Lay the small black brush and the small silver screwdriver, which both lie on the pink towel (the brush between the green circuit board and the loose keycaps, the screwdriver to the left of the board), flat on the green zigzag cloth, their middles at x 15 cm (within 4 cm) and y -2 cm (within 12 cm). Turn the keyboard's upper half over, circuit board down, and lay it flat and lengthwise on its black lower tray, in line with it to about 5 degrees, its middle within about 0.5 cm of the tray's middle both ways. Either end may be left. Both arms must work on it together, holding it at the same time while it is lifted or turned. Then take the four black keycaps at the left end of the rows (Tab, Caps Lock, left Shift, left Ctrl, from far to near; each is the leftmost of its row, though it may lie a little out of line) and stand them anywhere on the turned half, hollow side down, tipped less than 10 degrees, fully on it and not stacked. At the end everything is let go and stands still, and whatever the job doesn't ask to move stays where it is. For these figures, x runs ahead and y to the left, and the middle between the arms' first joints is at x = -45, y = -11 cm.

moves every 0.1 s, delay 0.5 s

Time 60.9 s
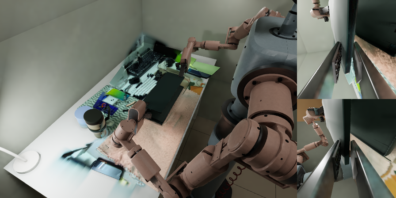C543 R554679489468535412517594531014e644644535 L499678427534531589486595472016e522661306

R500504500503500499508 L500506500497500502500
R500503500503500500500 L501505500
R500503500503500500500 L500504500498500501500e493497494
R500503500503500499500 L500504500498500501500e491496493
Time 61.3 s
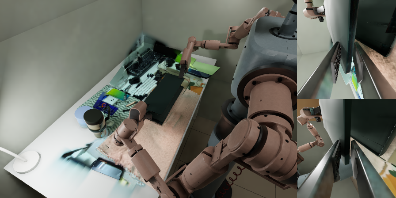C543 R554682489468541415519591537015e645644536 L499682427532537587483593466018e520661304

R500503500 L500505499498501502500
L500503499
R500501500501500500500 L500503499499500501508
R500502500502500500500 L500504499
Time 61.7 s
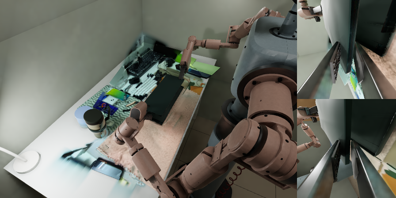C543 R554684489469545416520589541016e646643536 L499684427532540586482591464019e519660304

R499502500 L500503500498500501500
R500502500501499499500 L500503500e494497496
R500502500502500499500 L501503500e494497495
R499502500 L500503499499500501500
